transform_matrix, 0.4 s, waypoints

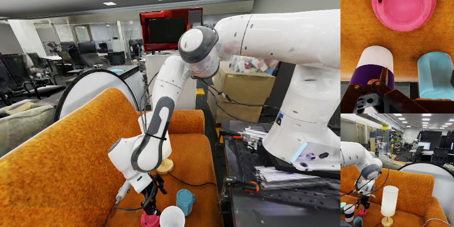R 433 119 92, -51 3 -86, -1 -100 -3, 88. Camera 293 443 718, 23 -86 -46, -97 -24 -4
matrix: 0.862 -0.007 -0.508 0.433 0.007 -1.000 0.027 0.119 -0.508 -0.027 -0.861 0.092; gripper: 0.088

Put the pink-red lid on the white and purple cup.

matrix: 0.983 0.028 -0.180 0.446 0.027 -1.000 -0.008 0.144 -0.180 0.003 -0.984 0.027
